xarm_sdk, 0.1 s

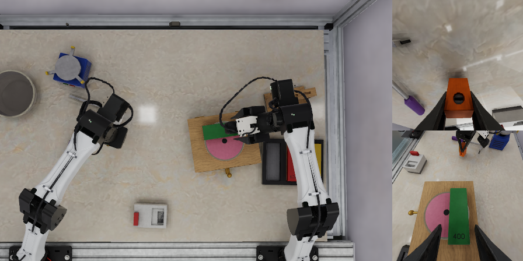R 412 -220 149, -11 70 -71, 99 15 0, 57. L 390 159 51, -9 2 -100, -33 -94 2, 36. Camera 355 -94 1230, 5 -1 -100, 0 -100 1
right.set_servo_cartesian([412.1, -219.9, 148.8, 179.9, -45.0, 98.8])
right.set_gripper_position(506)
left.set_servo_cartesian([389.8, 158.8, 50.5, 179.0, 5.4, -19.5])
left.set_gripper_position(320)

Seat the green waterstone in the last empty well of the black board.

right.set_servo_cartesian([412.4, -204.8, 131.2, 180.1, -44.5, 98.8])
right.set_gripper_position(516)
left.set_servo_cartesian([383.5, 156.4, 78.7, 169.2, 1.7, -27.6])
left.set_gripper_position(0)
